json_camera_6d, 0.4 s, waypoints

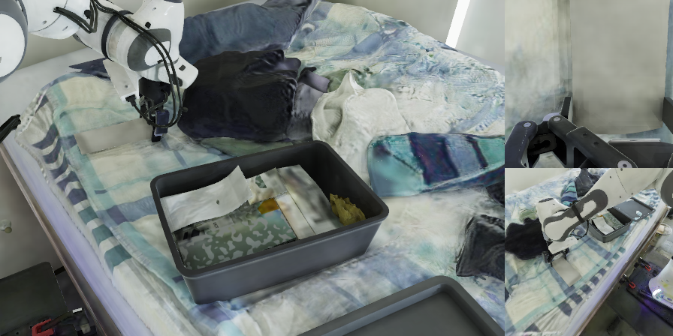R -252 -96 1098, -25 71 66, -45 -69 57, 85. Camera 672, 0 -77 -63
{"arm": {"position": [-0.252, -0.096, 1.098], "rotation": [-0.858, 0.156, -0.490, -0.451, -0.687, 0.570], "gripper": 0.085}}

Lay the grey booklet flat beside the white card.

{"arm": {"position": [-0.247, -0.096, 1.100], "rotation": [-0.863, 0.168, -0.477, -0.454, -0.674, 0.583], "gripper": 0.088}}
